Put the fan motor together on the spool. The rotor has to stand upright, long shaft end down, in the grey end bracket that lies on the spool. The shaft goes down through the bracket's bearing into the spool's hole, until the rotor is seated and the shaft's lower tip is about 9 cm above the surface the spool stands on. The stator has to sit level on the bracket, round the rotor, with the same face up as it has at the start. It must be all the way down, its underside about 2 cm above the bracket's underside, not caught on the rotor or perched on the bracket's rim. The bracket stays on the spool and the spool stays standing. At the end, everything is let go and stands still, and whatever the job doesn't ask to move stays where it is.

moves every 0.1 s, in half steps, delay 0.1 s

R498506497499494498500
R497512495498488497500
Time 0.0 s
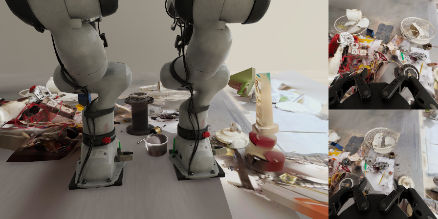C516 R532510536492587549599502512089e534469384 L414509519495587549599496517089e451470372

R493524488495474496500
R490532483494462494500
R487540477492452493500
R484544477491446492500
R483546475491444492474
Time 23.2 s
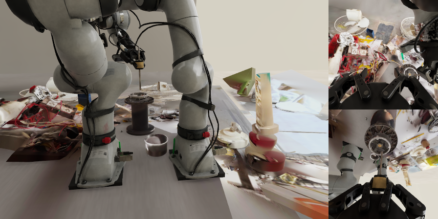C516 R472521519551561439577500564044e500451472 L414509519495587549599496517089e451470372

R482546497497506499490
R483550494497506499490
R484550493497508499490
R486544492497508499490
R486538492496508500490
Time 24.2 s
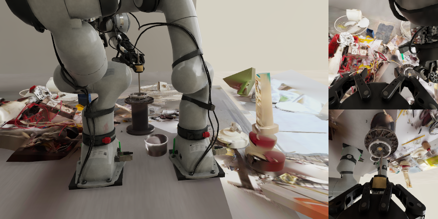C516 R471526519550561439577500564044e498452473 L414509519495587549599496517089e451470372

R493520495
R496510498
hold
R500496500
R500494500
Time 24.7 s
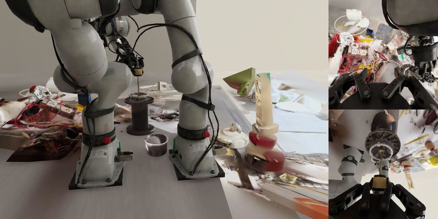C516 R470530518549560437579500562044e497453473 L414509519495587549599496517089e451470372

R500492500
R500492500
R500492500
R500494500
R500494500
R500496500
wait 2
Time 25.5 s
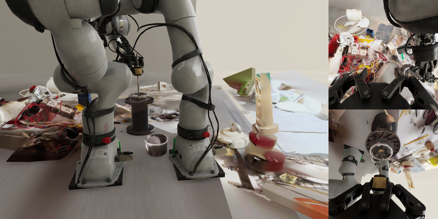C516 R470529518549561437579501562044e497452473 L414509519495587549599496517089e451470372

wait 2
R501504502497500499490
R501506502496500500490
R501510502495500503490
R499512503492500502490
R502516503492498502490
R502518503494498501490
R502518503494496501490
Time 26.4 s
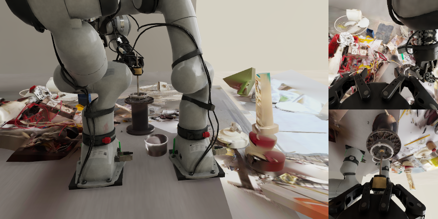C516 R469529518547561436579502561044e498452473 L414509519495587549599496517089e451470372

R502518503494496501490
R502516503494496501490
R502516503
R502516503
R502514503
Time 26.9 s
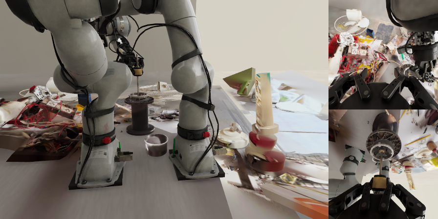C516 R469530518547560436579503561044e497453474 L414509519495587549599496517089e451470372

R502512503
R502510503
R499506503
hold
hold
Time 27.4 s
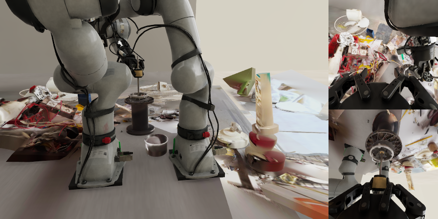C516 R470532519548559435578504562044e496454475 L414509519495587549599496517089e451470372

R498496501
R498496501
R498496501
R498496501
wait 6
R501500497
R501502497
R501504497
R501506497
R501508497
R501510497
R501512497
R501512497
R501512497
R501512497
R501512497
R502510496
R502510496
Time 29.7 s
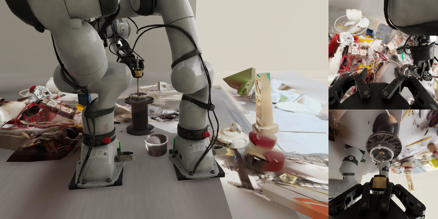C516 R469532519548559435578505562044e496454475 L414509519495587549599496517089e451470372

R502510496
R502510496
R502510496
R501510497
R501510497
R501510497
R501510497
R501508497
R501502497
R501494497
R501490497
R501484497
R501480497
R501478497
R501476497
R501474497
R501474497
R501474497
R501474497
R501474497
R502476499
R498478501
R499484503
R499492503
hold
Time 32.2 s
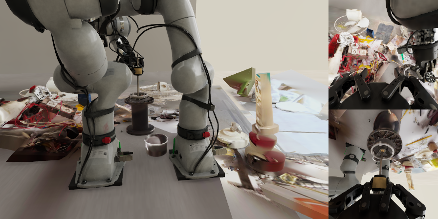C516 R470529518548559435578505562044e497453474 L414509519495587549599496517089e451470372

R501502502
R501504502
R501504502
R501504502
R501504502
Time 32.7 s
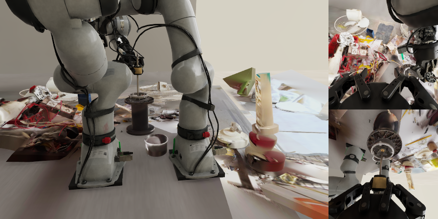C516 R469528518547559435579505562044e497453474 L414509519495587549599496517089e451470372

R501504502
R501504502
R501504502
R501504502
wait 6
R501502502
R503506501
R503510501
R504514500
R504516500
R504518500
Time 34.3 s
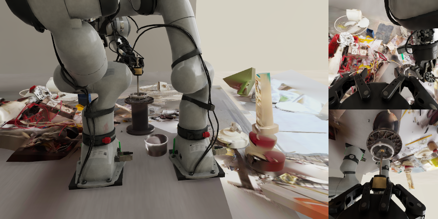C516 R469529518548559435579504562044e496453475 L414509519495587549599496517089e451470372

R503518501
R504518500
R504516500
R504514500
R504512500
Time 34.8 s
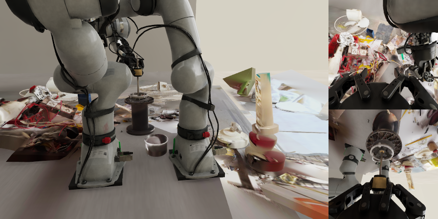C516 R469530519548558435579504562044e496454475 L414509519495587549599496517089e451470372

R504512500
R503510498
R503506498
hold
hold
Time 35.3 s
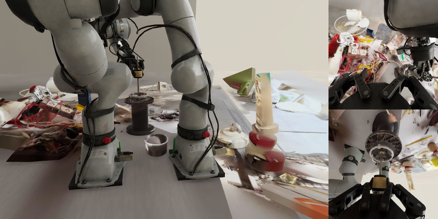C516 R470532519548559435579504562044e496454475 L414509519495587549599496517089e451470372

R502496499
R502496499
R502496499
R502496499
R502496499
R502496499
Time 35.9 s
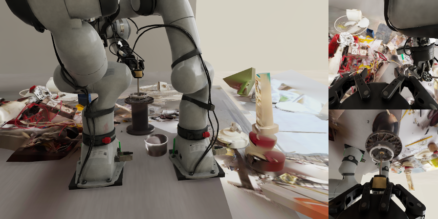C516 R470532519548559435578504562044e496454475 L414509519495587549599496517089e451470372

hold
hold
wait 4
R500502500
R498504501
R500504500
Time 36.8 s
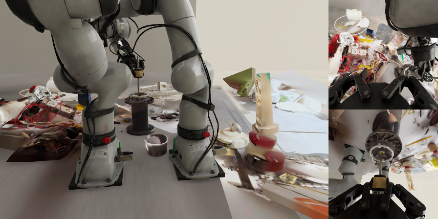C516 R470532518548559435578504562044e496453474 L414509519495587549599496517089e451470372

R500506500
R500506500
R500506500
R498508501
R498508501
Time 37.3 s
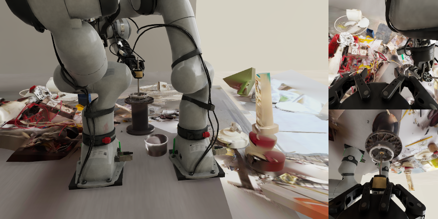C516 R470533518548559435578504562044e496453474 L414509519495587549599496517089e451470372

R498508501
R498506501
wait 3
R498512501
R498520501
R498534501
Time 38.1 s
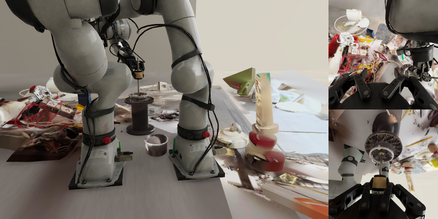C516 R470534518548560435578504562044e496453474 L414509519495587549599496517089e451470372

R498542501
R498550501
R497554502
R497556502
R497556502
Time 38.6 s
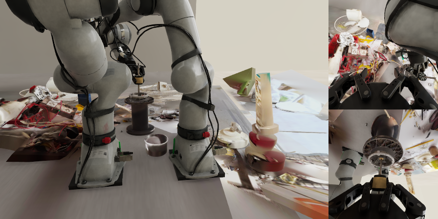C516 R470541518548560436578504563044e495454475 L414509519495587549599496517089e451470372

R494554501
R494548501
R493536500
R491532501
R491526501
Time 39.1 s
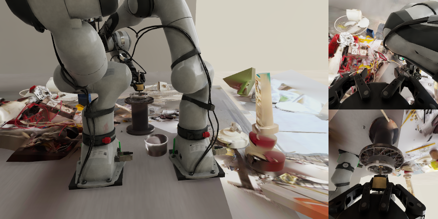C516 R471549518550560437577503563044e493456476 L414509519495587549599496517089e451470372

R490524499
R490524499
R490524499
R490524499497506502490
R490524499497506502490
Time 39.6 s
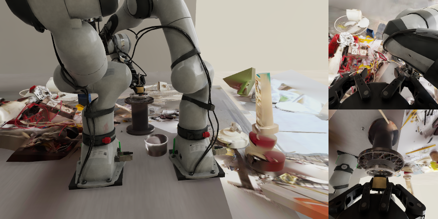C516 R471553518550560437577503564044e492456476 L414509519495587549599496517089e451470372

R487520498497506502490
R487516498497506502490
R487512498497506502490
R487508498497506502490
R487508498497506502490
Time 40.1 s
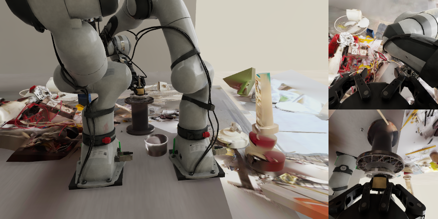C516 R471555519550560437577502564044e491457477 L414509519495587549599496517089e451470372

R487508498497506502490
R487508498497506502490
R491506501
R491504501
R491504501
R491504501
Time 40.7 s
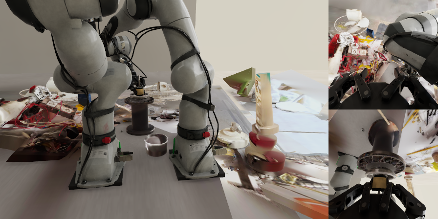C516 R471555518548559436578504562044e491457477 L414509519495587549599496517089e451470372

R491506501
R493506500
R493506500
R494506501
R494506501
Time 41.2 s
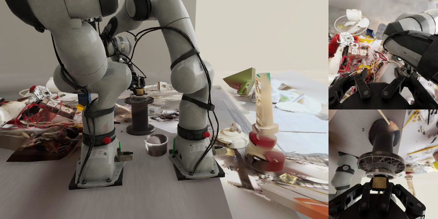C516 R470555518548558435579504562044e491458478 L414509519495587549599496517089e451470372

R496506500
R496506500
R496506500
R496506500
R497506502
R497506502
R497506502
R497506502
R497506502
R497506502501500502518
R498506501501500502518
R498506501501500502518
R503502501502498499513
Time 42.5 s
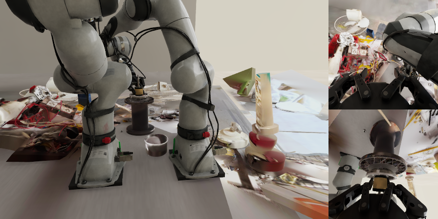C516 R468556518546559434579505561061e490458478 L414509519495587549599496517089e451470372

R511496503
R511494503
R511494503
R511494503
R511494503
R511494503
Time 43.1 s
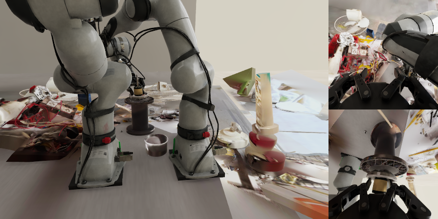C516 R468556518547559434579505561062e490458478 L414509519495587549599496517089e451470372

R510494501
R507494500
R507496500
R507496500
R506496499
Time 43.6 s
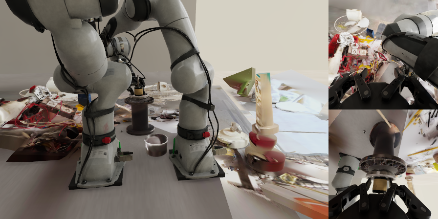C516 R469556518548559436578504562062e490458478 L414509519495587549599496517089e451470372

R503496498
R503496498
R502496496
R502496496
R502496496
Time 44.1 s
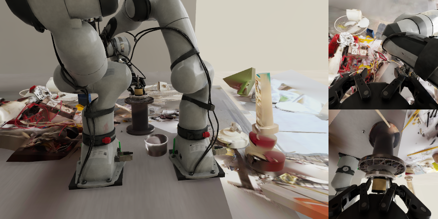C516 R470556519548559436578504562062e490458478 L414509519495587549599496517089e451470372

R501496497
R501498497
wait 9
R489492513
R479482528
R463468549
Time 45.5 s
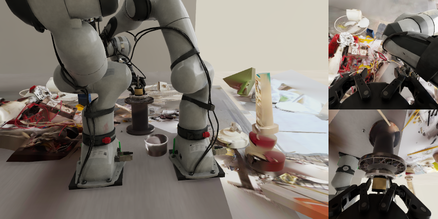C516 R470555518548559435578504562062e490458478 L414509519495587549599496517089e451470372

R449458568
R451470563
R456482569500500500500
R461492569501500502500
R485500571509502504500
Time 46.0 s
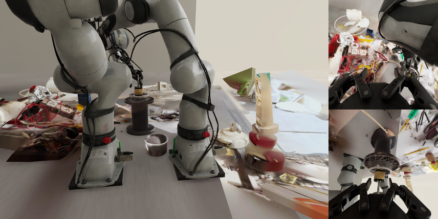C516 R465547527547562437579503562062e489460480 L414509519495587549599496517089e451470372

R505504573516504507500
R534510575522506510500
R554512578530506513500
R558510566530504513500
R566508554531504514528
